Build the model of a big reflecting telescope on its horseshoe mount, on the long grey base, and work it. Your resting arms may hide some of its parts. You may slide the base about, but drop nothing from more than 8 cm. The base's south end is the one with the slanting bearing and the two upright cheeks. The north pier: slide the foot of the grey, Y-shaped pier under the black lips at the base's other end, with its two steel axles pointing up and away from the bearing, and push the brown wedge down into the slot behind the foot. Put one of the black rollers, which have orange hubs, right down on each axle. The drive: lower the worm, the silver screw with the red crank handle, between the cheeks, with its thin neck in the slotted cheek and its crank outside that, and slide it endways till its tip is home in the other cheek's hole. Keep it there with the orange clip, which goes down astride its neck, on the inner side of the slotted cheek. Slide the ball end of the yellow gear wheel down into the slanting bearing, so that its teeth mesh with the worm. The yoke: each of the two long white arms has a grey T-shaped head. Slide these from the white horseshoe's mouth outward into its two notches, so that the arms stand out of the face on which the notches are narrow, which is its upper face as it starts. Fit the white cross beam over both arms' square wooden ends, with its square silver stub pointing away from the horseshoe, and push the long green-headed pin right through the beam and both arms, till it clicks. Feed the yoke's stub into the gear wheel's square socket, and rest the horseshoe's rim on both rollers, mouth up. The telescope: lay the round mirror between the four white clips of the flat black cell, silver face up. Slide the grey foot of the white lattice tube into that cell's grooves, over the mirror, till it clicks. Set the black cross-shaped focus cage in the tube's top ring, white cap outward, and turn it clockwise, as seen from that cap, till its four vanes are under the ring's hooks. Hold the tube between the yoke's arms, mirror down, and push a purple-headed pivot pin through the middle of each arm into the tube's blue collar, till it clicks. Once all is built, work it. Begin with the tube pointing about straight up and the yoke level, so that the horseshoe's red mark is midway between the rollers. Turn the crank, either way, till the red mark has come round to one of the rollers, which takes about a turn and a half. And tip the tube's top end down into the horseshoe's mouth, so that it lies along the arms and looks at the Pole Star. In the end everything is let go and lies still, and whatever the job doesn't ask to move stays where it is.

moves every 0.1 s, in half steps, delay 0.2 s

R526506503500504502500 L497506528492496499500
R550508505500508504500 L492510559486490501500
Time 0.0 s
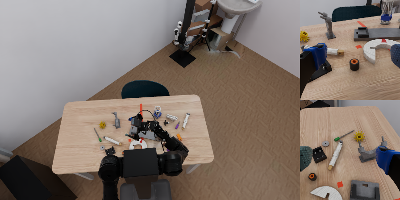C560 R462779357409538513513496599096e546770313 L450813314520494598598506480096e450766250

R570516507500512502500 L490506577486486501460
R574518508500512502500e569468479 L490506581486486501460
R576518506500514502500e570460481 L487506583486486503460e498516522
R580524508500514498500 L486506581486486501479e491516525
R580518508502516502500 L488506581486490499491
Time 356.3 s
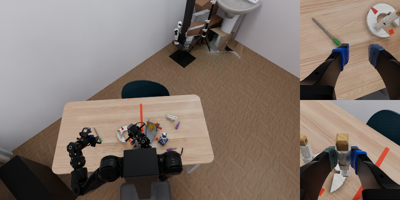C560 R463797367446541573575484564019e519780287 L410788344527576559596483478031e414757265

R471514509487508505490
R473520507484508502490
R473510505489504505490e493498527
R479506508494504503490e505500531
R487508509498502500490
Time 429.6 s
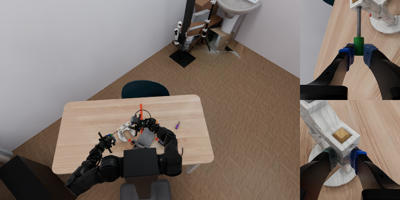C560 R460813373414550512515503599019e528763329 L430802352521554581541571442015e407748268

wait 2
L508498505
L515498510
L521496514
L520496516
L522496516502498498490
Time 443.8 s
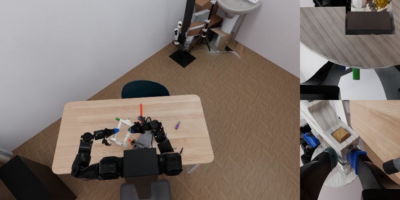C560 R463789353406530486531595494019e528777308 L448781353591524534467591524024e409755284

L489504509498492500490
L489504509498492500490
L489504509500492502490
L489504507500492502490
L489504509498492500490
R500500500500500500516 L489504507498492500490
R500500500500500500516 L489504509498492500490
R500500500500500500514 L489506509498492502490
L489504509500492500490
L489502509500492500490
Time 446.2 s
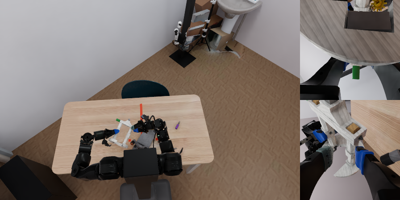C560 R470786354405528486529595495034e528777307 L447782353590526534465591523024e409755284

R508502501 L491498511500492498490
R502504498 L491498511500490498490
R502504498 L489498513500490498490
R502504498 L489498513500490498490
R502502498 L489498513500490498490
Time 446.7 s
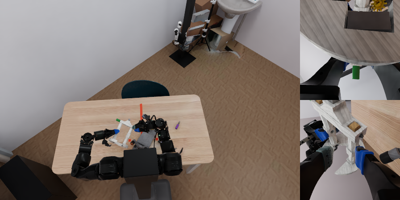C560 R471786354405528486529595495034e529777307 L448782352591526533465591523024e409755284

L489498511500490498490
R502504498 L489498513500490498490
L489496513500490498490
L489496513500490498490
L489498513500492498490
L489496513500490498490
L489498513500490498490
L489498513500490498490
L489498513500490498490
L489498511500490498490
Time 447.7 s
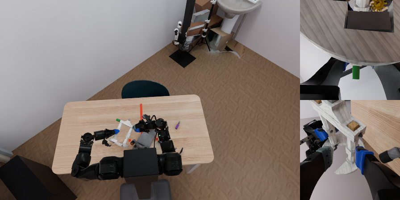C560 R471786354405529486530595494034e530777307 L448782352591526533465591523024e409755284

R513502509508504497500 L493498511492492497490
R528506521519508494500 L497498512484492494490
R545508529527510491500 L509502513476496496490
R555508530533512487500 L518508516470498501490
R557508528536514486500 L532512517470496503490
R558508524536514486500e516504478 L541514514471496505490
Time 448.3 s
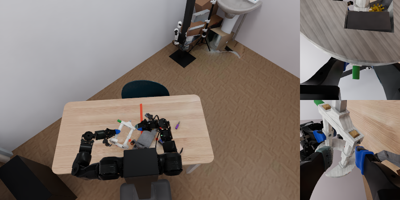C560 R478787358406535496534594508034e533777306 L450785352591531526466594506024e409756286

R554508520534514485500e513504475 L553520511470494503490
R550504519533514487500 L559522512468492503490
R549504517533512487500 L565522511470492501490
R549504517531512487500 L567522511470492499490
R531504511519508492500 L543514512482492498490
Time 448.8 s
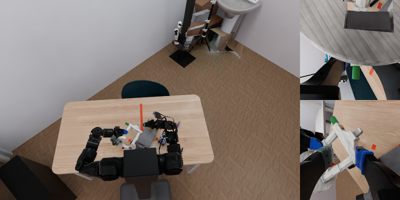C560 R491788364411543518546583531034e537777301 L464791351590541515462590477024e412759292

R531504511521510492500 L541512512482492498490
R539502516529512489500 L547518511472492501490
R549502517534512485500 L549518509468494503490
R549502515534512485500 L539514510469496505490
R549502513533512487500 L520510516479496506490
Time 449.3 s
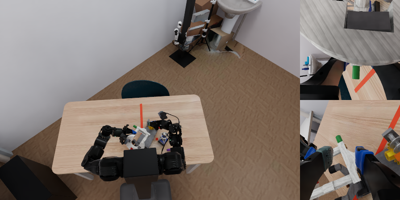C560 R500789368418544536557569545034e541777297 L477795350590544505463581455024e418763297

R547502511533510487500 L510510517485496505490
R549504509533510487500 L504516522496496502490
R552504507535510490500 L503522528504496498490
R554508502533510489500 L500518522504496500490
R556512500531510491500e533486471 L499510514
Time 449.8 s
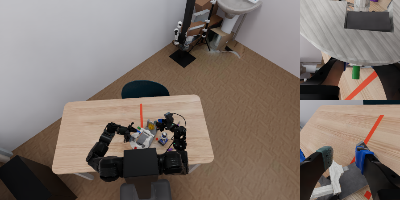C560 R512788372426537556567545559034e545776291 L481797353589545500462577448024e422764302

R561520496533508491500e563470470 L497504510
R564532488531504487500 L495504510500494502490e492492503
R564548480527502487500 L495504510500494502490e490492503
R562556480525502489500 L491504511502494502490
R550552483515502489500 L489504513502492502490
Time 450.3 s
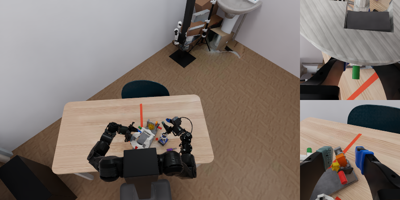C560 R526791372432520571574521565034e554772286 L483798352590544499462576448024e423764304

R537548490513502493500 L491504511502492502490
R529542495515500495500e513490526 L491506511502492502490
R526542499510502497500e515490534 L491506509500494502490
R522532500509500495500 L491506511500494502490
R520520504508500497500 L491506509500494502490
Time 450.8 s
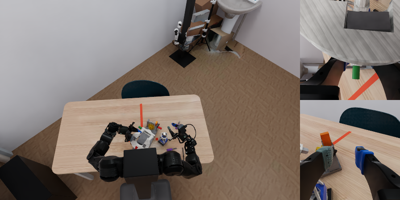C560 R535803369434514574575509566034e559768289 L483798353590544500462577449024e422764304

R512518503508500499500 L491506509500494502490
R508514505506502499500 L491506509500494504490
R504514504e504496524 L491506509500494502490
R502512504506500501500e503494526 L491504511500494502490
R504514500 L491504511500492502490
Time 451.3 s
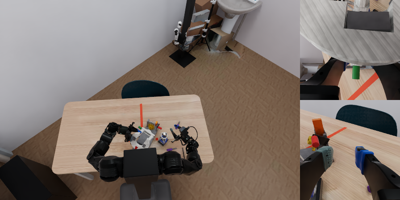C560 R539808369435511575576504565034e559768294 L482798353590544499462577448024e422764304

R510510505 L491504511500492504490
R503506506504500498500 L491504509500492502490
R499502506 L491506509500494502490
R496498504 L491506509500494502490e492492501
R496498502 L491506509500494502490
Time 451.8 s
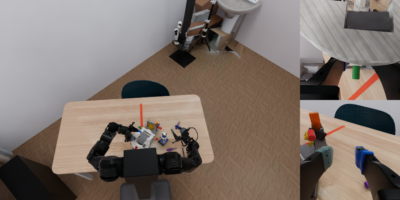C560 R541811369435511575576501565034e559768297 L482798353590544500462577449024e422763304

R496498502 L489506513500492504490
R496498502 L488506515502492504490
R496498502 L491506513502492504490
R496498502 L489506511500492504490
R496498502 L489506511500494502490
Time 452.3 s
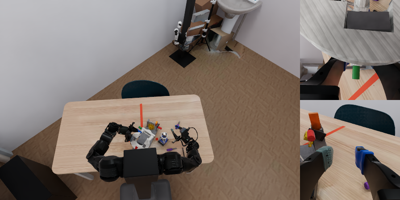C560 R541811369435511575576501565034e559768298 L483798353590544499462577448024e421763305

R496500502 L491506509500494502490
R496500502 L491504509500494502490
R496498502 L491506511500492504490
R496498502 L491506511500492502490
R496498502 L491504511500494502490
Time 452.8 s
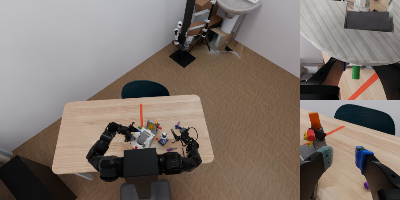C560 R541811369435511575576501565034e559768298 L482798353590544499462577449024e421763305

R496498502 L491504509500494502490
R496498502 L491504509500494502490
R496498502 L493506509500492502490
R496498502 L493506509500492502490
R496498502 L489508513502492502490
L486510515504490500490
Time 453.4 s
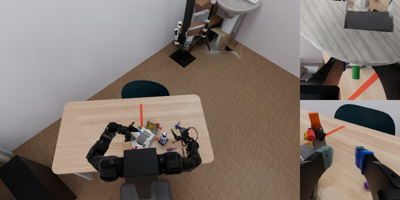C560 R541811369435511575576501565034e559768298 L482798353590544500462577449024e421763305

L484512516504488500490
L482514518502488500490
L486516517502490500490
L490516517502492500490
L494516516502494500490
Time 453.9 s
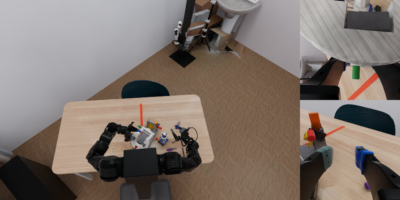C560 R540811369435511575576501565034e558768298 L481799355590543504464579450024e422763305

L499516514
L497512512500494500490
L495506512502494500490
L493504511502494502490
L493504511500494502490
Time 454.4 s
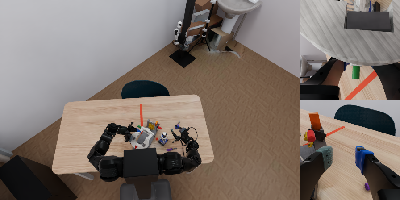C560 R540811369435510575576501565034e558768298 L481802356591542504465580451024e423764305

L493504511500494502490
L493504511500494502490
L495504510500494502490
L495504510500494502490
L495504508500494502490
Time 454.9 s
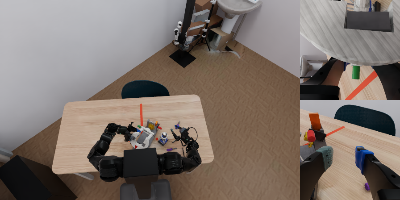C560 R540811369435510575576501565034e558768298 L481802356591542504465580451024e423764305

L495504508
L495502508
L495502506
L495502506
L495502506
L495504508
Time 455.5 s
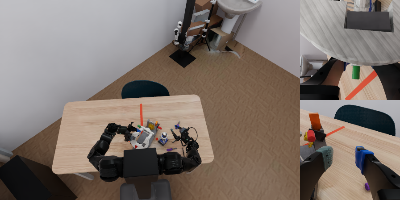C560 R540811369435510575576501565034e558768298 L481801356591542504465580451024e423764305

L493504507
L497504506
L504504504
L503504506
L501506506
L497506506
L497506506
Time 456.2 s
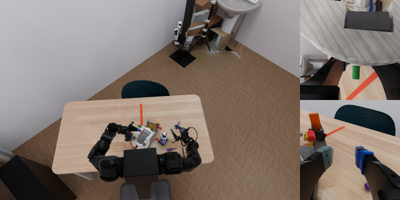C560 R540811369435510575576501565034e558768298 L482801356591542505465580451024e423764305

L495506506
L495506506
L495506506
L495504506
L495504506
L498504504
L498504504
L498502504
L498502504
L498502504
L498502504
L498502504
L498502504
hold
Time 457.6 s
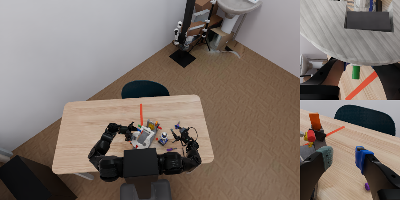C560 R540811369435510575576501565034e558768298 L482802357590543506465580451024e423764306

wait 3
L498502500500500498490
L500500498500502498490
L502498496500506496490
L504498496500506496490
L506498501
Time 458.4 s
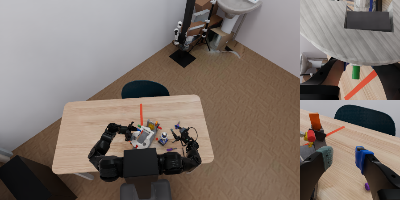C560 R540811369435510575576501565034e558768298 L481802357591542505466580450024e423764306

L504498500
L504496500
L502498498
L502498498
L502496500
L502498498
L502498498
L502498498
L502498498
L502498498
L502498500
hold
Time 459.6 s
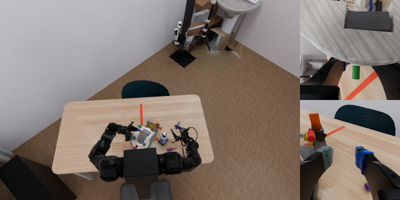C560 R540811369435510575576501565034e558768298 L482802357591541504466580450024e424764306

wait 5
L504498500
L506496499
L506498501
L504500502
L504504504
L503506506
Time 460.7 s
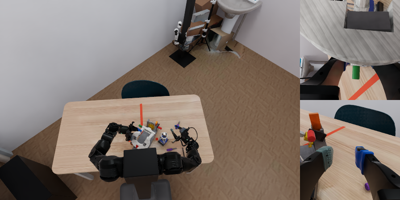C560 R540811369435510575576501565034e558768298 L483802357591540504466581451024e424764307

L503506506
L503506508
L501502506
hold
hold
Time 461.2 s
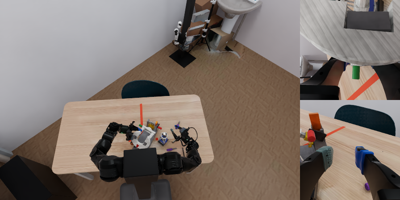C560 R540811369435510575576501565034e558768298 L483803358591541504466580451024e426764308

hold
L502504502502502498490
L502508504504502496490
L503510506504502496490
L503510508504502496490
L503508506
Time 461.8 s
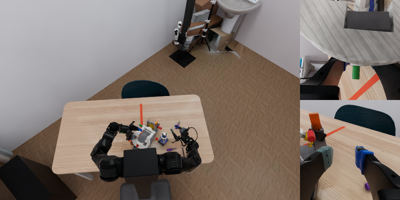C560 R540811369435510575576501565034e558768298 L483804359592539504467582453024e427764309

L504506504504500496490
L502506502
L502506500504500496490
hold
hold
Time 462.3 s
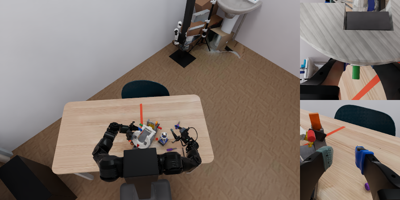C560 R540811369435510575576501565034e558768298 L483806360593537504468584456024e429765310

hold
hold
R501508488499492494500 L502500502500500500534
R502514476495484487500 L502496502500500500534
R507520471492478481507 L500498500498498502528
R511518469492476477507 L494502501498498504508
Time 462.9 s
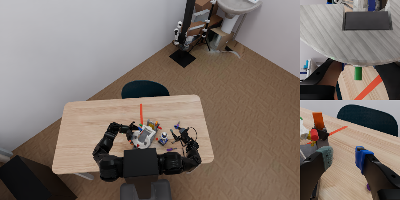C560 R539812367431513571572499570034e559767298 L485805360593535504470585458049e429765310

R511518469492474475500 L492506499
R511516471492472475500 L492508499
R511514473492472475500 L474502497
R511512475492472475500e522472516 L456494498
R510512477492472475500e522472518 L440480512499492506484
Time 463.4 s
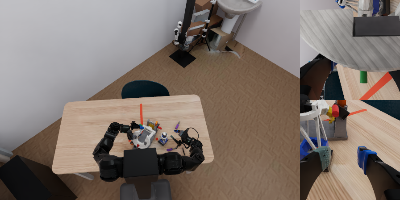C560 R540817358421533552552493585041e563763300 L485804360594535504470586458056e428764310

R510512479492472475500 L433470527503488508484
R509504489498484484500 L449476525503490508490
R505504488497484486500 L453474531503488508500
R506510483494480481500 L452470539503484508500
R505510486496482483500 L452470539503484506500
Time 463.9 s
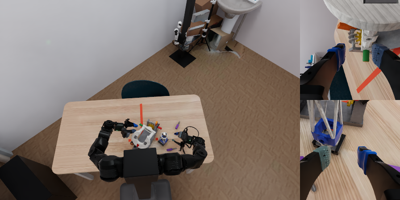C560 R541820353419548534533491594041e566759303 L475798364593536510471586459041e423761309

R508508485496480483500 L458476534503488506500
R506512479494476479500 L465480531501490506500
R506512477492472475500e513474515 L474488521499492506500e487480509
R509512475492472475500e512474517 L481498510499494506500e487484505
R511512475494470475500 L486508501497498508500
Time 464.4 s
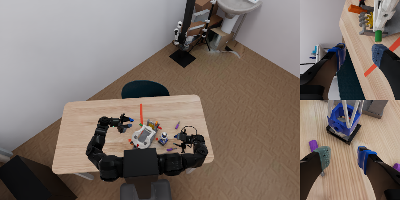C560 R542824347424563514512493599041e567756304 L468790372591536520473588461041e421759311

R510512477494472475500 L488506501
R505508486495484485500 L490504501
R503506488497488490500 L490504501
R506508484497488488500 L490506499
R506508484497486488500 L490506499
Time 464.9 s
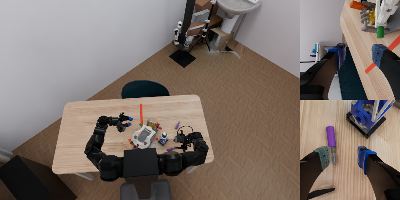C560 R543827342434575497492497600041e569753307 L467791373590538521472588461041e420757311

R505506486497488490500 L492508497
R505506488497492492500 L492508497
R505506486497492492500 L492506497
R507508487497492492500 L490508497
R505506490499494494500 L490508499
